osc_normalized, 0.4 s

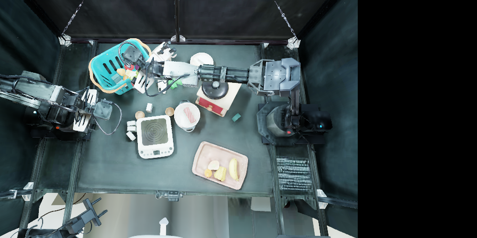R 137 162 173, 27 67 -69, -91 41 4, 38. L -32 282 151, -4 -25 -97, 99 -16 0, 63. Camera -234 -28 876, 27 2 -96, 2 -100 -1

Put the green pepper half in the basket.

[0.210, 0.193, -0.047, 0.102, -0.068, 0.059, 1.00, 0.000, 0.000, 0.000, 0.000, 0.000, 0.000, -1.00]
